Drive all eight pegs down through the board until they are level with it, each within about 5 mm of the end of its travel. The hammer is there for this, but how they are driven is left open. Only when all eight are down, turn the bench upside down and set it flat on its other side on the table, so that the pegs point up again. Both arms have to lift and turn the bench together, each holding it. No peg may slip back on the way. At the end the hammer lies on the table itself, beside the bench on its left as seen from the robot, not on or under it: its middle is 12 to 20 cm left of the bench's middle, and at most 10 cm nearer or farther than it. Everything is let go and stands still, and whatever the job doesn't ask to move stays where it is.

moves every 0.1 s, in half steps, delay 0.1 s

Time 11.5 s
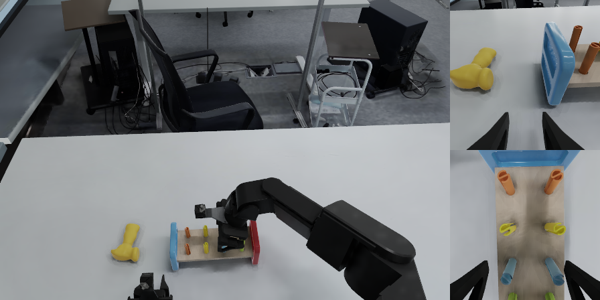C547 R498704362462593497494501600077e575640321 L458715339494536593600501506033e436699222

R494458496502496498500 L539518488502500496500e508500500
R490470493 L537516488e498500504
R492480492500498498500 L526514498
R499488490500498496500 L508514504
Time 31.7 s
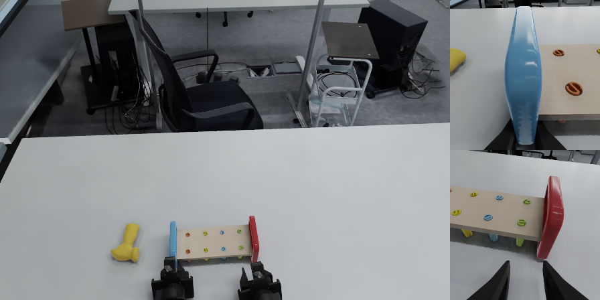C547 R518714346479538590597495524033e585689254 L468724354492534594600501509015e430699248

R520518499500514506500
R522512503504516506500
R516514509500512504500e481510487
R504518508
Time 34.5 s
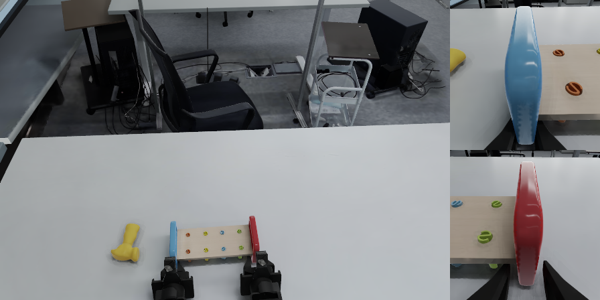C547 R522722358491535593600500510033e576693258 L468724354492534594600501508015e430699248

R499506512
R499506510
R500510508
R500508506
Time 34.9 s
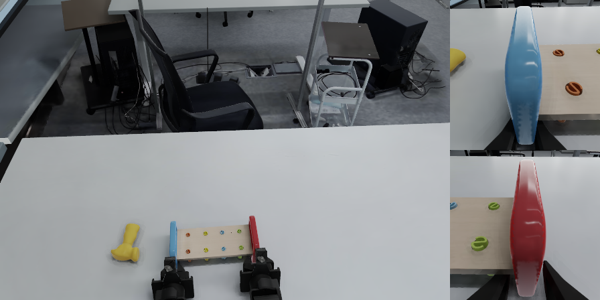C547 R522723360491535593600500510033e575693259 L468724354492534594600500508015e430699248

R498506502
R500504500
hold
hold
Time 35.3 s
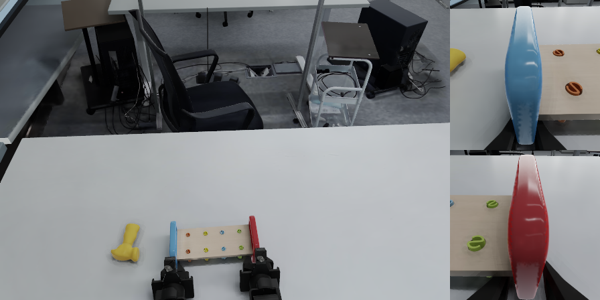C547 R522724361491535593600500509033e575693260 L468724354492534594600500508015e430699248

R498500500502500500480
R498500500502500500480
R498502500500500500489
hold
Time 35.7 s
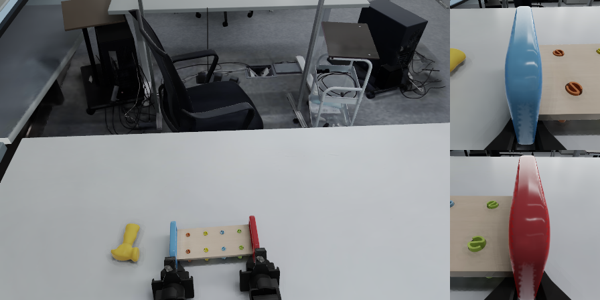C547 R522724361491534594600500509015e574693260 L468724354492534594600500508015e430699248

hold
hold
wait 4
R500484498496500500485 L500482500502498500500
R500466498494500500485 L498462500
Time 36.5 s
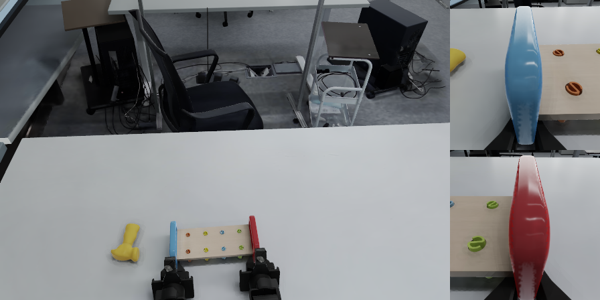C547 R522724361491534593600500509015e574693260 L468724354492534594600500509015e430699248

R496450494486498499486 L496450496508498500500
R496442492480498497490 L498436496518500501500
R492434494476496497490 L494432496524502501500
R490434493472496498490 L490430497526502502500
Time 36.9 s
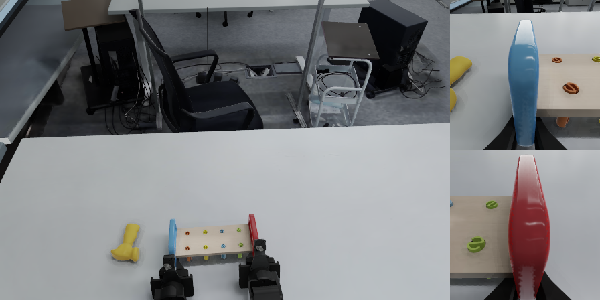C547 R522720359493551586600500508015e576692264 L467718354491531595600501510015e429699247

R486434497472496498490 L488432499526500502500
R488436497472496496490 L486438499526500502500
R484440497472496496490 L484446499526500502500
R484444497472496496490 L482450501524500501500
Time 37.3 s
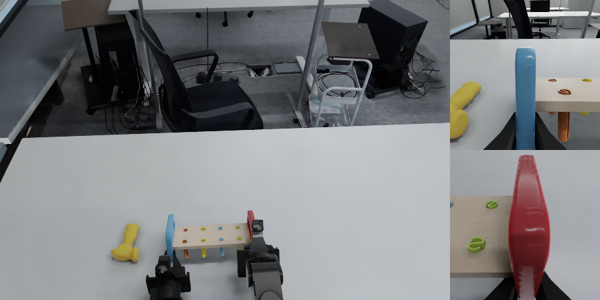C547 R520712358495573569600500507015e577688274 L466708354491515598600500509015e427699246

R482450499472496498490 L482456503522500501500
R480452499472496498490 L480456503524500501500
R480456499470498498490 L476462503522500501500
R478462503468498498490 L474468504520498501500
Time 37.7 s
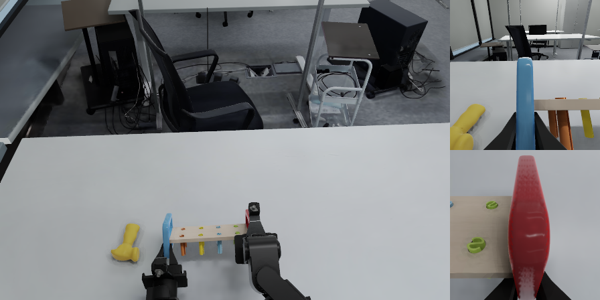C547 R519705356497588547600500507015e576681287 L465700355492499600600501508015e426698246

R476466507468498498490 L474474506520498503500
R491458514473492490490 L486482507520500501500
R501460514475494489490 L493484510520502501500
R494476506468498494490e491386578 L489488513518500501500
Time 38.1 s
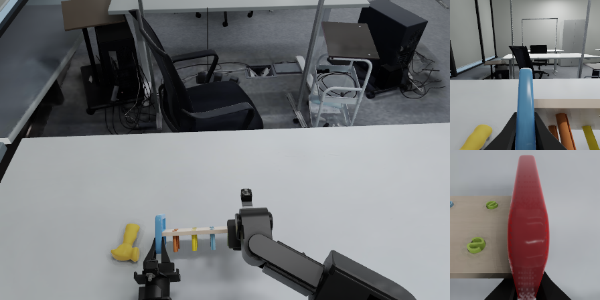C547 R515700356497598522600502507015e579659309 L460694355492483598600501508015e424698246

R495474510468498494490 L489492511518500501500
R499472514468498492490 L491490514518500501500
R493482510476498497490e480432537 L491494514512498501500
R493484512488496495490 L493502510506498500500
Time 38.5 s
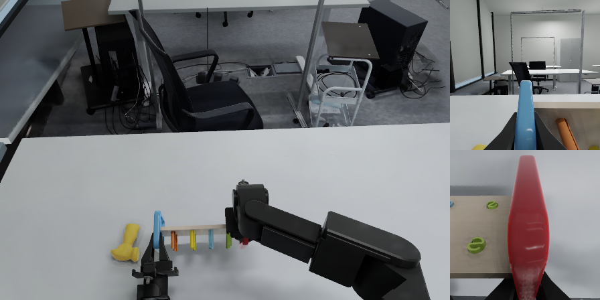C547 R514697356499600497600501507015e577642320 L459691357493470595600501507015e423697248

R498492504494500498490 L496500506
R498496500 L498504504
R496496500 L498502504
R498494500
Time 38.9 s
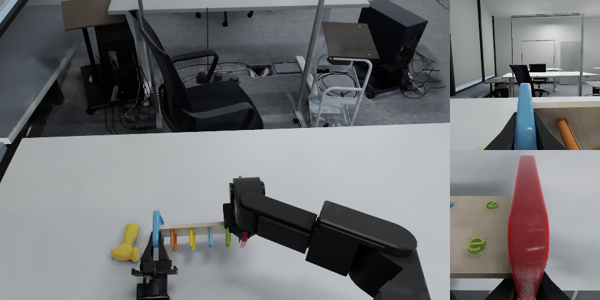C547 R513696357501600493600499508015e574637323 L459691358493468594600501508015e424697248

R496494500
R496494500
R496494500
R496496498
